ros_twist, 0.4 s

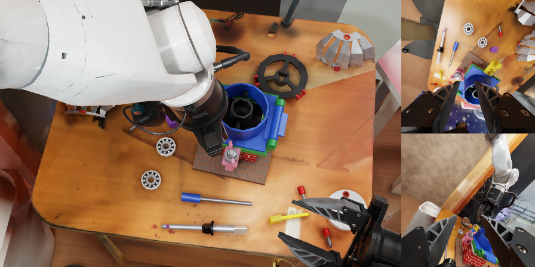R 277 -115 178, 37 93 7, 69 -33 64, 51. L 426 -12 163, 6 -23 -97, 96 27 0, 32. Camera 95 19 924, 39 -1 -92, -2 -100 0

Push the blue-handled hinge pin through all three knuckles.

right_twist: {linear: {x: 0.000, y: 0.000, z: 0.000}, angular: {x: 0.00, y: 0.00, z: 0.00}}
right_gripper: {position: 0.051}
left_twist: {linear: {x: -0.031, y: 0.029, z: -0.025}, angular: {x: 0.01, y: 0.02, z: -0.19}}
left_gripper: {position: 0.032}
